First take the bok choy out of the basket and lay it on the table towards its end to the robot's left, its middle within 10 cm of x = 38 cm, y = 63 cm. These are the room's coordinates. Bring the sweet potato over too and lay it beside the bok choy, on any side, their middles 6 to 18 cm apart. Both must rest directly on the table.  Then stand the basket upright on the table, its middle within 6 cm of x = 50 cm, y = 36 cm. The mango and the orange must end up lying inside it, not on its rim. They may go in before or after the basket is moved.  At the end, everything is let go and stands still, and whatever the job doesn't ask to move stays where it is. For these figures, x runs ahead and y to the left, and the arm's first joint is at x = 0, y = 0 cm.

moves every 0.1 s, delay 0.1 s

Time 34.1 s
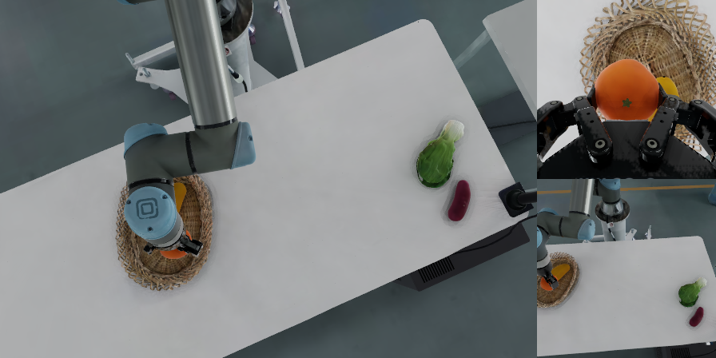C582 R446740246492598484591500458069

R492500493
R496500497
hold
hold
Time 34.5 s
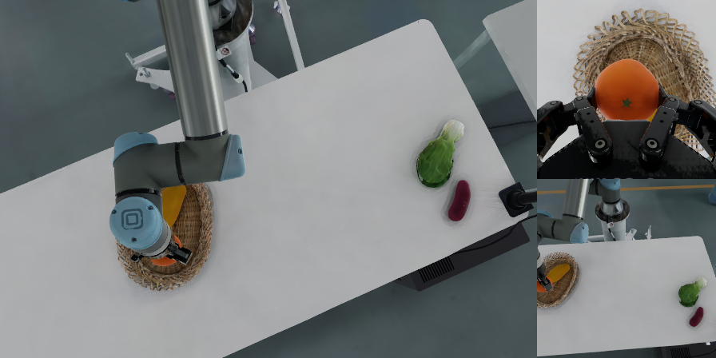C582 R442740243492598484591500458069

R497504498
R493508496
R489522492500500499490
R487532491
R490542493
R495544497
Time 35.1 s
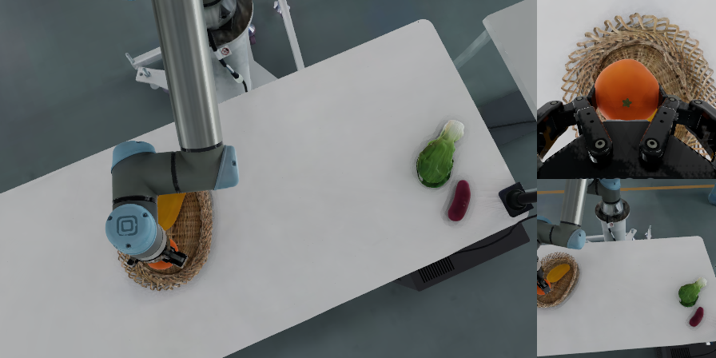C582 R439746241493599484591499458069

R499537500
R500527500
R500517501
R500514500
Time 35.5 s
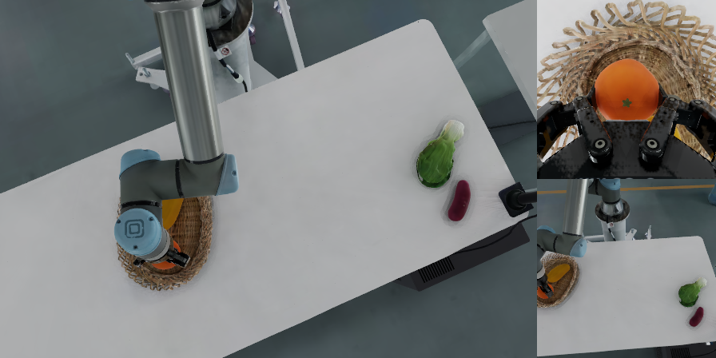C582 R437759240493598484591499458069

R500508501
R500504500
hold
hold
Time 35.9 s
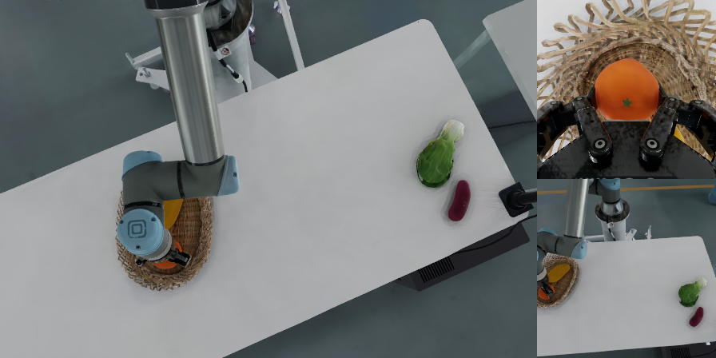C582 R437763240493599484591500458069

hold
R500500500500499500519
R500500500500499500519
R500500500500500500519
R500500500500500500514
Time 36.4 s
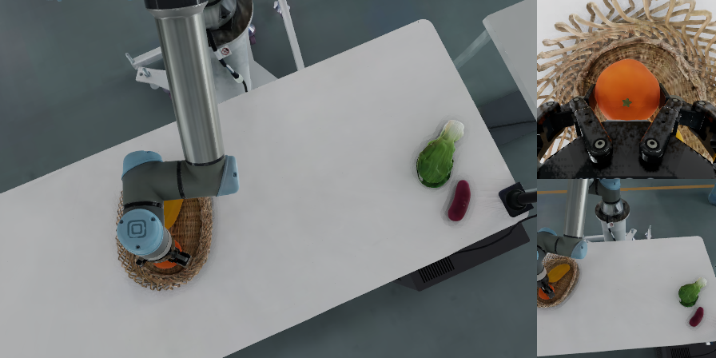C582 R437763240493599484591500459080

hold
hold
hold
hold
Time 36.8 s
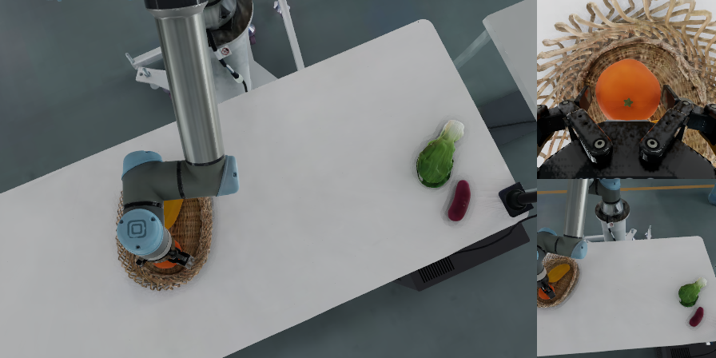C582 R437763240493599484591500459087

R500492501
R501484503
R498464507500498497500
R495450510500495495500
R478447516500485487500
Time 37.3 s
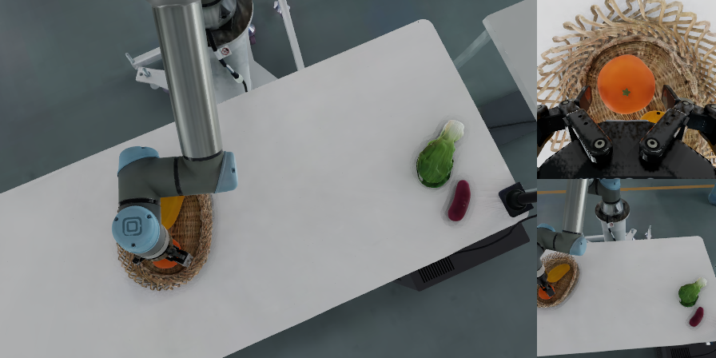C582 R437755242495599485592498460087

R465455521501477481500
R444471526504470475500
R436480527506468473500
R437495525506475479500
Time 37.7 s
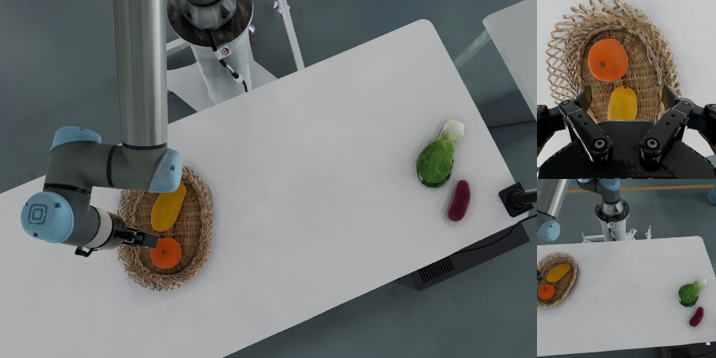C582 R423741250523597491596476488087

R447503522504483486500
R470511515502493495500
R485513508501497498500
R499510503
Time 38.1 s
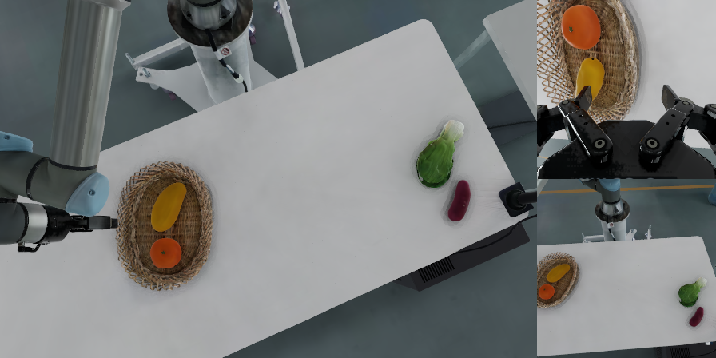C582 R406742257540592502592460505087

R499505501
hold
hold
hold
R502505501499499500467
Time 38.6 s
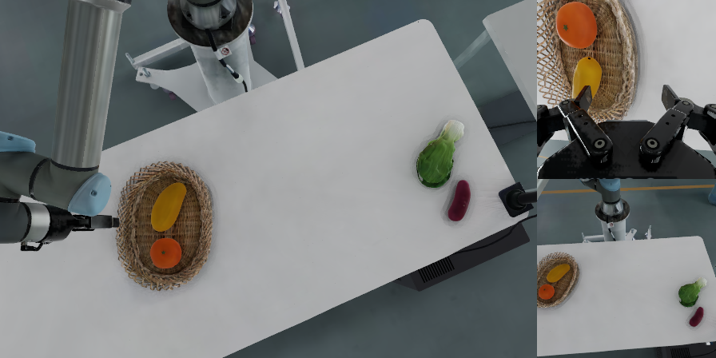C582 R406744257540592503592460505087

R504510501499499501467
R506514501499499501468
R507514500500500500484
R507516501
